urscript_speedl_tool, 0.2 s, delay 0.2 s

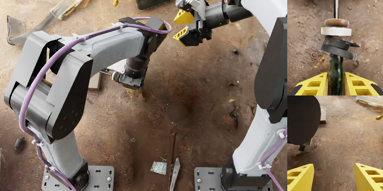R 64 520 400, -83 54 9, 11 1 99, 50. L -76 642 301, -21 98 5, 27 1 96, 17. Camera 683, -6 93 36, 100 6 0

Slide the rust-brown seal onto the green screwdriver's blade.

speedl(in_tool([0.000, 0.000, 0.000, 0.00, 0.00, 0.00]), a=5) # right
rq_move(117) # right
speedl(in_tool([-0.017, 0.001, 0.013, -0.01, -0.01, -0.02]), a=5) # left
rq_move(255) # left
